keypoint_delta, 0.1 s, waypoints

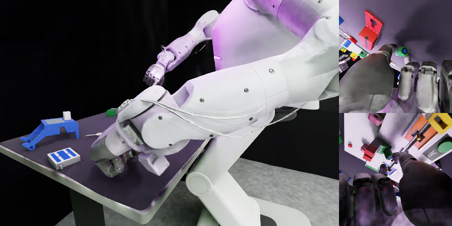R -92 146 910, -29 95 -7, 47 21 86, 25, tips -38 -78 198, -35 -108 196, -18 -75 99, 1 -78 90, 19 -87 80. L -125 230 407, -3 86 51, -99 2 -11, 25, tips -43 79 196, -41 112 197, -17 75 101, 3 76 93, 21 82 84. Camera 243, 0 26 97, 100 0 0

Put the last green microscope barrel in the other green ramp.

R500500500498499496502501504t500499500i500501500 L500505501494499499503499500t501501500i501499499
